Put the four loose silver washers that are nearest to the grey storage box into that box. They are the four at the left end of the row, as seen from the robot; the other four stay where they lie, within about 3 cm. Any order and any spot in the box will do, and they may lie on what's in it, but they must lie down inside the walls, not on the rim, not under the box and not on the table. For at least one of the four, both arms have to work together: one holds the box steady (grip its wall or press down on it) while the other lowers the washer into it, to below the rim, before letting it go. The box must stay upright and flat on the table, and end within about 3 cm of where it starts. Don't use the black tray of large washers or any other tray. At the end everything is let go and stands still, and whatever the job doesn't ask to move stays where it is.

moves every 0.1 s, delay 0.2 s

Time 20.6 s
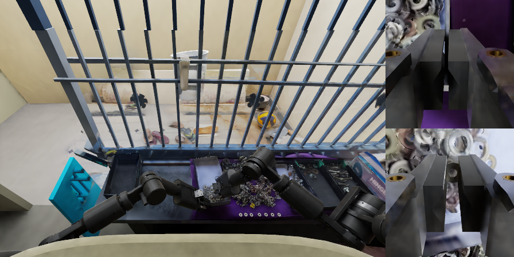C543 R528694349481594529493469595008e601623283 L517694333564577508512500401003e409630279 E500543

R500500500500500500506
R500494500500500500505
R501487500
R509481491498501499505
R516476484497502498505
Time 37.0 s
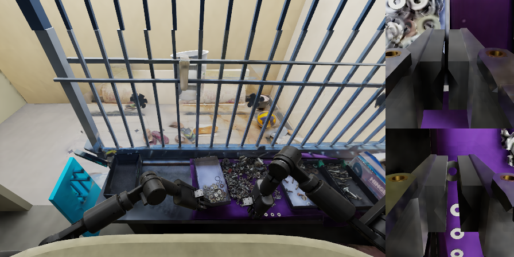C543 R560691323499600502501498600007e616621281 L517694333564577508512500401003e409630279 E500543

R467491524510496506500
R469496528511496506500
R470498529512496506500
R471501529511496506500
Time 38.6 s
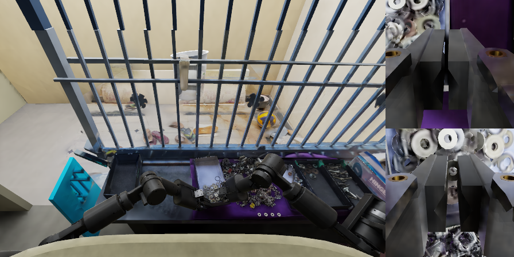C543 R534695345481593532494467594007e608625279 L517694333564577508512500401003e409630279 E500543

hold
R500500501500500500507
R500500500500500500508
R500495500500500500506 L500500500500500500524
R500491500 L500499500500500500524
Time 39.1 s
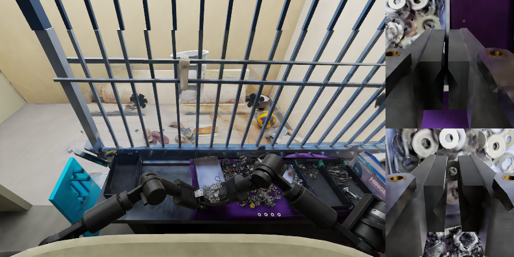C543 R534695345481593532494467594011e608625279 L517694333564577508512500401003e409630279 E500543

R502482501499499500500 L499499500500500500521
R503474501498499501500 L500500500499500500505
R505472502490499505528 L499493500
R507473502483497508528 L496487499
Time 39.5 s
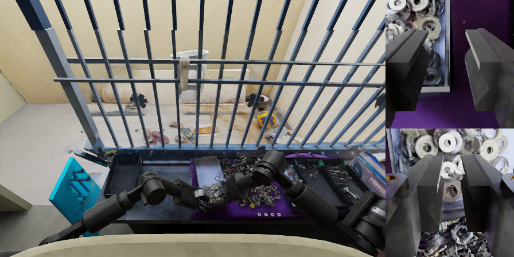C543 R533688344480593530493468595012e609622282 L517694333564577507512500401025e409630279 E500543

R508477504487498506534 L489477499
R506481503490499505519 L484469498
R504489502495500503516 L482473498
R503493502498500501508 L481479498
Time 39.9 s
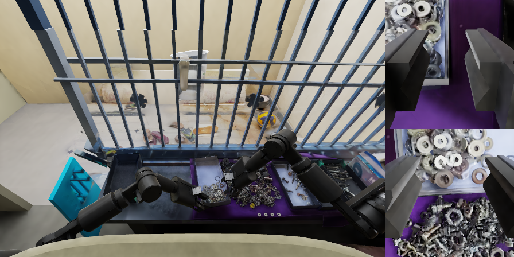C543 R536678345470595510491486599052e610617289 L513684332564577507512500401025e406630280 E500543

R501497500 L486487499
L492492500
L496497500
hold
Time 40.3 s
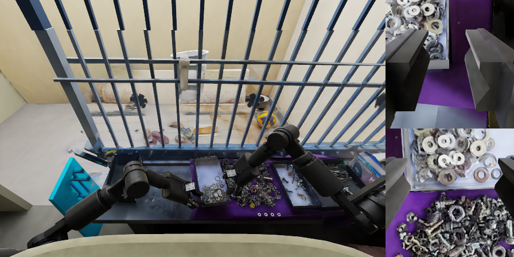C543 R537677346469595509491488599058e611615291 L508678331564577507511500401025e402630280 E500543

hold
hold
hold
hold
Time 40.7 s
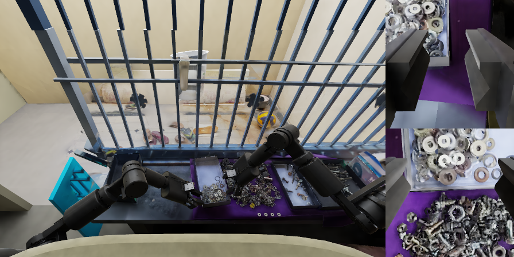C543 R537677346469595509491488599058e611615291 L508678331564577507511500401025e401630280 E500543

hold
hold
hold
hold
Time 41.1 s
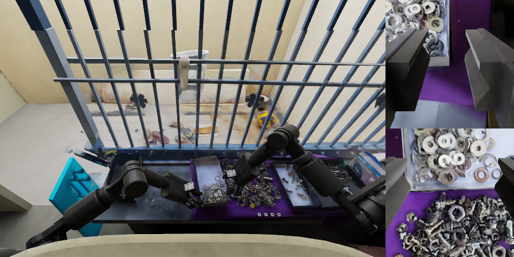C543 R537677346469595509491488599058e611615291 L508678331564577507511500401025e401630280 E500543

hold
hold
hold
hold
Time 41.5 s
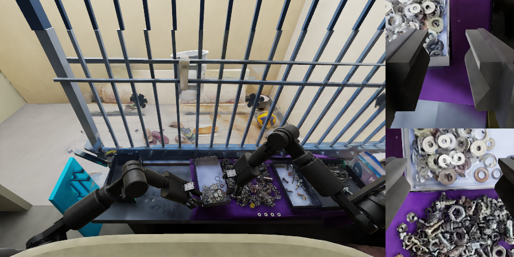C543 R537677346469595509491488599058e611615291 L508678331564577507511500401025e401630280 E500543

done
